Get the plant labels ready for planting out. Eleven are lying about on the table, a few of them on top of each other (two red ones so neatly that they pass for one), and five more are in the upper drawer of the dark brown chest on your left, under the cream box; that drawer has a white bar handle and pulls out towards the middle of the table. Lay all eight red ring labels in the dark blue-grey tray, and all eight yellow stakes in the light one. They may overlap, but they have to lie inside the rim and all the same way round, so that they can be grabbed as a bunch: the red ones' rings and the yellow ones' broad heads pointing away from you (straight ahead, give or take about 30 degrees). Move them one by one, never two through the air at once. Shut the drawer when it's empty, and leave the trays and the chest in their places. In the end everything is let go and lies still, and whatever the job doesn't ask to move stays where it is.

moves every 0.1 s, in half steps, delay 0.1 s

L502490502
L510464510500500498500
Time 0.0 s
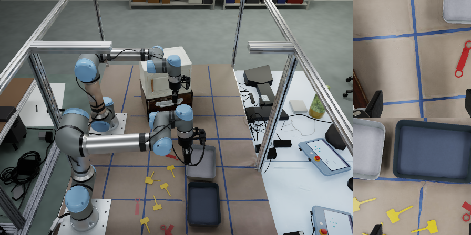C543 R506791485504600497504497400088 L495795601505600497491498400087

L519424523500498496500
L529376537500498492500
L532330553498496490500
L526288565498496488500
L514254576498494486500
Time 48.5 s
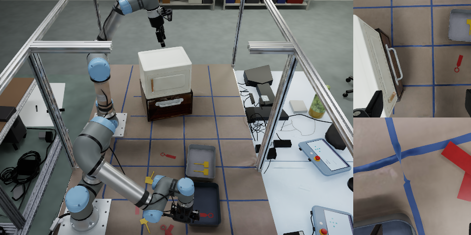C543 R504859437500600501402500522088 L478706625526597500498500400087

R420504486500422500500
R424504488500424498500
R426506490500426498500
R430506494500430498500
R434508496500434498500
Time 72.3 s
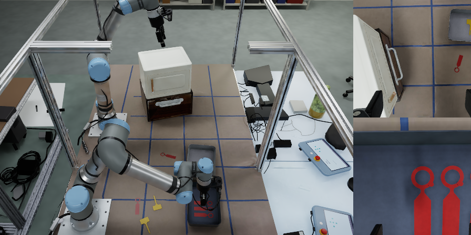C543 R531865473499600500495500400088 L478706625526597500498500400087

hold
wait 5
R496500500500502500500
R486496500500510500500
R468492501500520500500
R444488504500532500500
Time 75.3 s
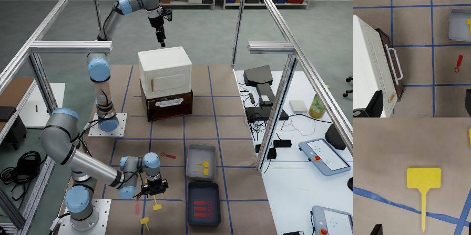C543 R464861477500600501404500471088 L478706625526597500498500400087

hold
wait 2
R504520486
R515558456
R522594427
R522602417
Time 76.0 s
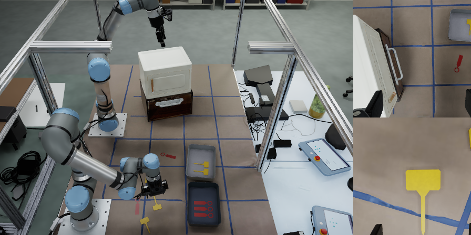C543 R465864476500600500404501472088 L478706625526597500498500400087

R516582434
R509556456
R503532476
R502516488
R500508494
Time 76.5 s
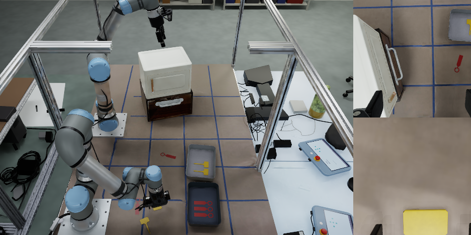C543 R467875467500600500404500472088 L478706625526597500498500400087

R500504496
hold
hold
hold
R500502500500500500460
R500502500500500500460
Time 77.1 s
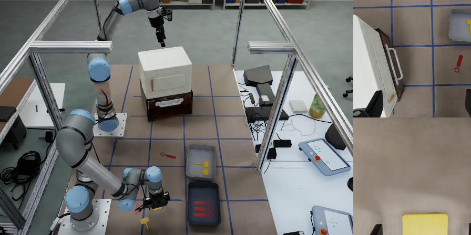C543 R467875466500600500404500472088 L478706625526597500498500400087

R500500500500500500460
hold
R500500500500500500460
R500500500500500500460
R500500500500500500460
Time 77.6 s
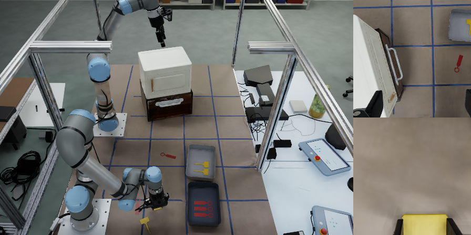C543 R467876466500600500404500472048 L478706625526597500498500400087

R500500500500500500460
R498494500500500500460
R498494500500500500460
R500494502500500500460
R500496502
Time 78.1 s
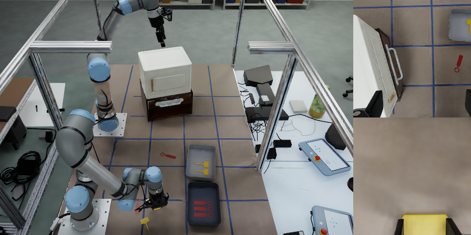C543 R467875466500600500404500472047 L478706625526597500498500400087

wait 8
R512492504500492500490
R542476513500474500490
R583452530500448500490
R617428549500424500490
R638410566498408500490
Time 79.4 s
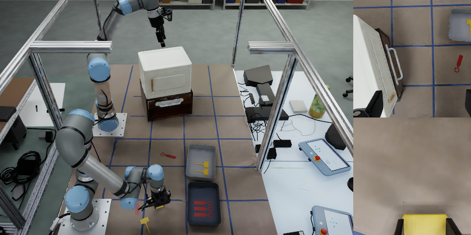C543 R471872468500600500407501463047 L478706625526597500498500400087

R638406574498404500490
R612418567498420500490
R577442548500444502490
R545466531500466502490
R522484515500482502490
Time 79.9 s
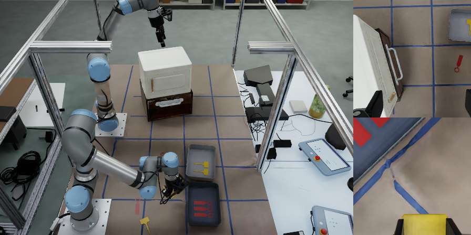C543 R489860477501600500431500428047 L478706625526597500498500400087

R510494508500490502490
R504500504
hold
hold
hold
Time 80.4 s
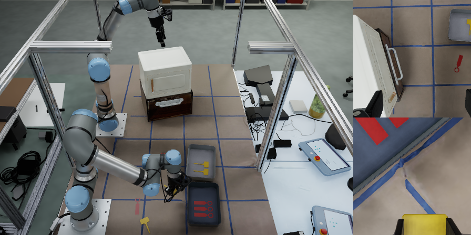C543 R492858479500600500435500424047 L478706625526597500498500400087

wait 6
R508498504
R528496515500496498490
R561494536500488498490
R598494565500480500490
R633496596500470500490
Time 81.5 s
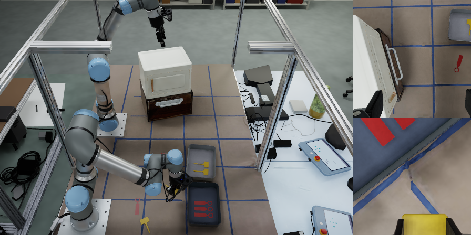C543 R495858481500600500437500423047 L478706625526597500498500400087

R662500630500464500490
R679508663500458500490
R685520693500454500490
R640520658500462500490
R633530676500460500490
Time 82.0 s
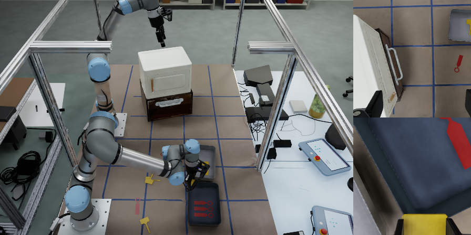C543 R518858500500600500452500412047 L478706625526597500498500400087

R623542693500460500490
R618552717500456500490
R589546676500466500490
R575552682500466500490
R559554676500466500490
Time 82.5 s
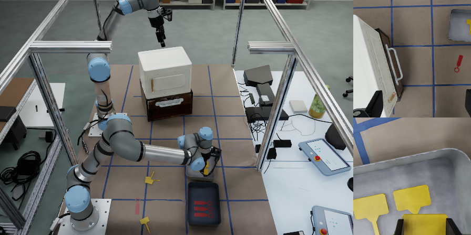C543 R537864528500600500471500404047 L478706625526597500498500400087

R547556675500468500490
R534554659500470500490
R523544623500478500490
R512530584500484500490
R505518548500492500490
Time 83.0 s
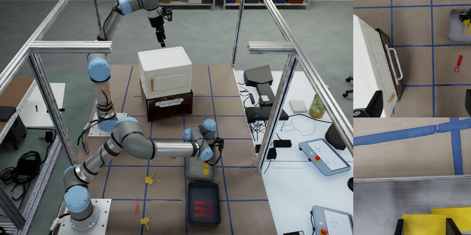C543 R544872552500600500486500401047 L478706625526597500498500400087

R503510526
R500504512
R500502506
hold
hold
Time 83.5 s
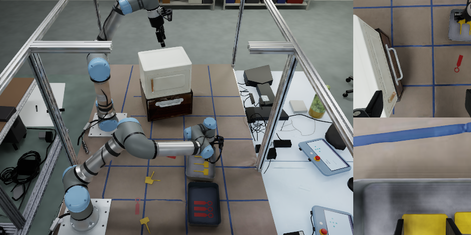C543 R544873556500600500489500401047 L478706625526597500498500400087

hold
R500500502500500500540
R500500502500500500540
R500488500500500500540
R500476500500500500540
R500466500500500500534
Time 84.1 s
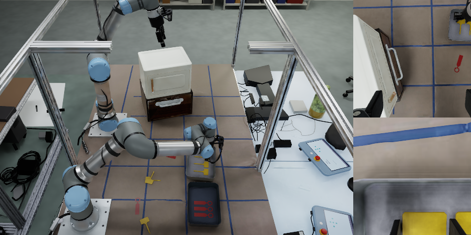C543 R544873556500600500489500401061 L478706625526597500498500400087

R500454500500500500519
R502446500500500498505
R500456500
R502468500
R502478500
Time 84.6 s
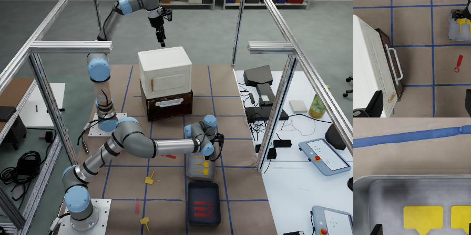C543 R544868556499600500489500401088 L478706625526597500498500400087

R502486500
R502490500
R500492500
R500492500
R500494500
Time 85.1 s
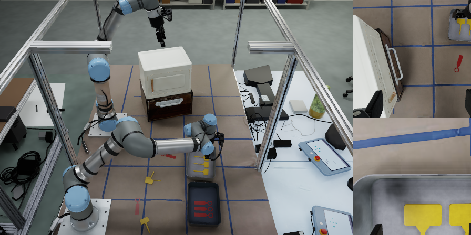C543 R544867556500600500489500401088 L478706625526597500498500400087

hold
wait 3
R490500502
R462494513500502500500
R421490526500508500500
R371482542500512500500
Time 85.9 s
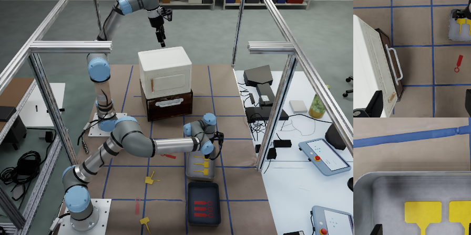C543 R543866557500600500488500401088 L478706625526597500498500400087

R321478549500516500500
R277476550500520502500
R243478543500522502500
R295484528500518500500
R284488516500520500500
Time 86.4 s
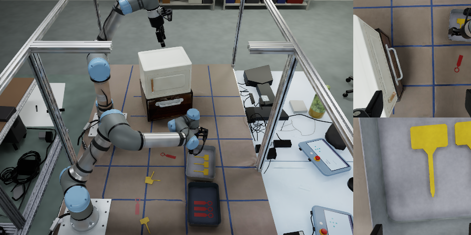C543 R516862564500600500480500402088 L478706625526597500498500400087

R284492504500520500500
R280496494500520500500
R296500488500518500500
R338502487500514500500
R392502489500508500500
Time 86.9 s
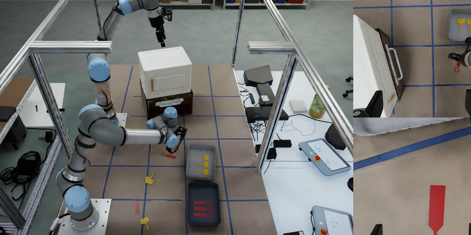C543 R484861565500600500470500405088 L478706625526597500498500400087

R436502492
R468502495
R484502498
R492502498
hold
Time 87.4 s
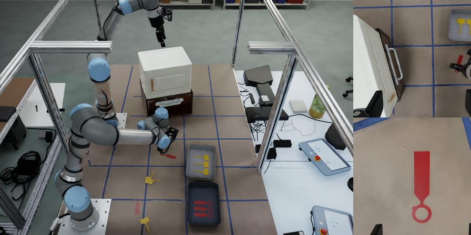C543 R474861564500600500468500405088 L478706625526597500498500400087

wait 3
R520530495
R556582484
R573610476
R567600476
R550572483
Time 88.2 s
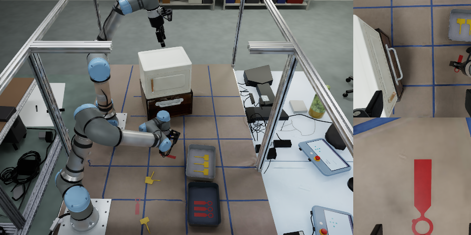C543 R478867562500600500468500405088 L478706625526597500498500400087

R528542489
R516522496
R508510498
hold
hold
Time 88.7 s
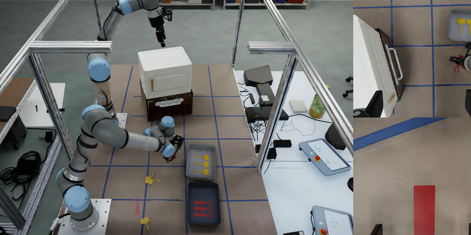C543 R483875560500600500468500405088 L478706625526597500498500400087

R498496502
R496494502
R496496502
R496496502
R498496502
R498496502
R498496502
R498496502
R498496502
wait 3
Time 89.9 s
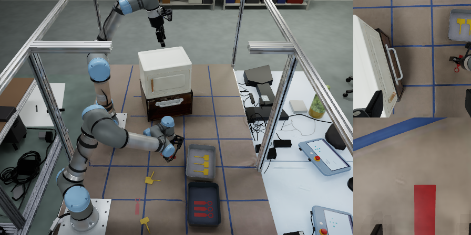C543 R483875561500600500468500405088 L478706625526597500498500400087

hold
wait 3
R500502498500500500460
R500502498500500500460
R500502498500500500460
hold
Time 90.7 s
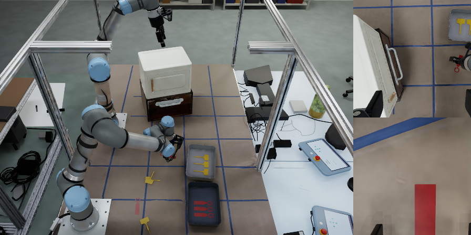C543 R483875561500600500468500405080 L478706625526597500498500400087

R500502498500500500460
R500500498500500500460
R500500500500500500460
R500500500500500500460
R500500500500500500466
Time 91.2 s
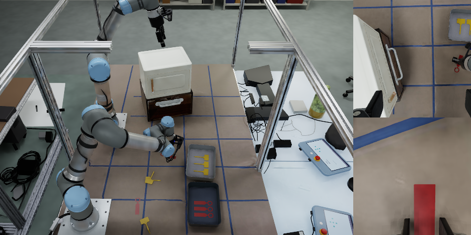C543 R483875561500600500468500405029 L478706625526597500498500400087

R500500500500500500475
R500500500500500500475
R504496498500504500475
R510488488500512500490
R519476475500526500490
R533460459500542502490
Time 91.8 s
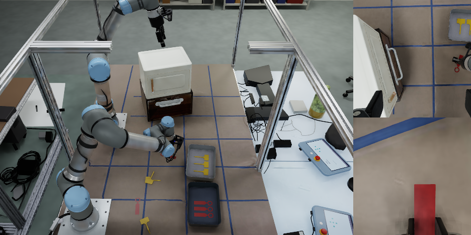C543 R483875560500600500466500406025 L478706625526597500498500400087

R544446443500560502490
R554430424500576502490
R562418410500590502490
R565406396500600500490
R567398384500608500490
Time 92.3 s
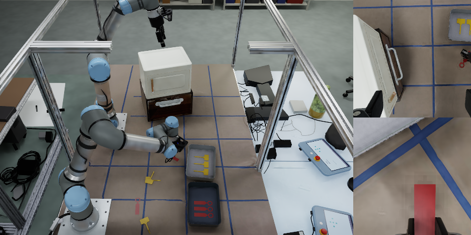C543 R489867551499600500438500421025 L478706625526597500498500400087

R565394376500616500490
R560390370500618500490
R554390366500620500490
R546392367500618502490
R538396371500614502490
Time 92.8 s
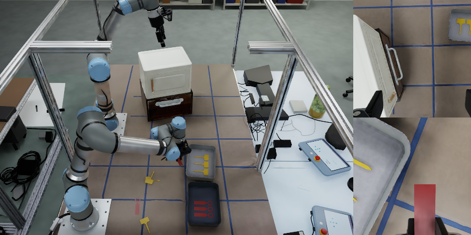C543 R499851533499600501405499469025 L478706625526597500498500400087

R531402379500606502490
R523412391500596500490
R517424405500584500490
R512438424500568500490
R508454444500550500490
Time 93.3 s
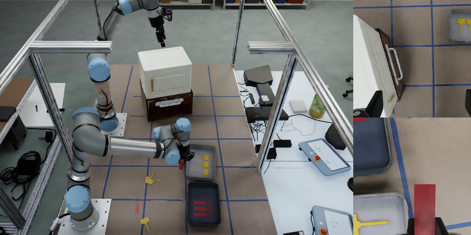C543 R503838515499600501402499522025 L478706625526597500498500400087

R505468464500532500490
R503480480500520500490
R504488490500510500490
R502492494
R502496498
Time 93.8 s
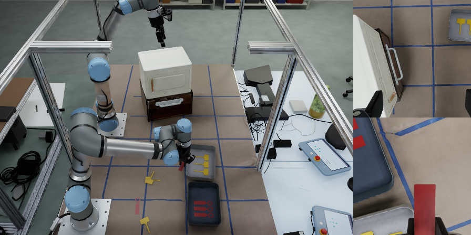C543 R504833510499600501408498538025 L478706625526597500498500400087

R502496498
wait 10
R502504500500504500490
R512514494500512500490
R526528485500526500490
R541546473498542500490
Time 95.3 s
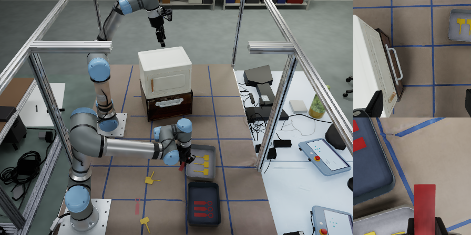C543 R504833509499600501409499541025 L478706625526597500498500400087

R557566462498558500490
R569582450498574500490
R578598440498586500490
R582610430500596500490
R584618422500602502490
